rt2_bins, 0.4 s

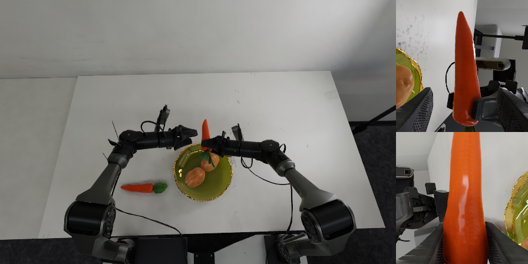R 347 -14 201, 25 90 -36, -10 -35 -93, 35. L 377 43 215, 21 -91 -36, 9 -35 93, 59. Camera 76 28 941, 40 -1 -91, -3 -100 0

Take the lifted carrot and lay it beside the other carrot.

0 127 128 128 128 129 128 255 131 116 124 128 128 128 107
